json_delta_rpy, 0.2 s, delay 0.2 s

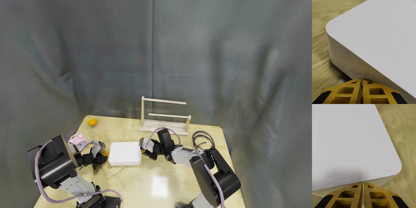R 261 56 60, 14 81 -57, 99 -9 12, 0. L 226 254 31, 48 -71 -51, -73 -65 22, 0. Camera -71 -19 808, 68 3 -73, 8 -100 3

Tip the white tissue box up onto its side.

{"right": {"position": {"x": -2.2, "y": -13.8, "z": 15.9}, "rotation": {"roll": -2.1, "pitch": 7.4, "yaw": -1.9}}, "left": {"position": {"x": 2.8, "y": -7.6, "z": 22.0}, "rotation": {"roll": -0.6, "pitch": 5.4, "yaw": -0.2}}}
